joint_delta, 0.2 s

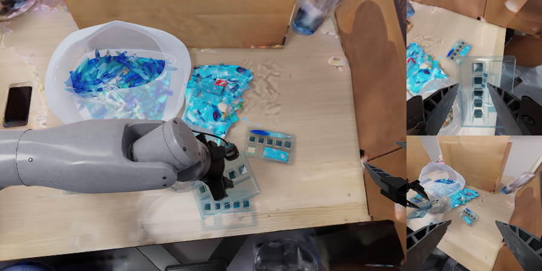R joints 13 57 -8 -129 53 31 50, 251 -394 330, 74 31 -59, 40 -92 2, 82. L joints 8 -60 8 -120 -99 52 24, 289 -100 200, 12 -47 -88, -97 -23 -1, 54. Camera 94 -31 848, 41 -4 -91, -10 -99 0

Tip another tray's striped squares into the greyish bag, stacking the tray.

L464393542573464539494496
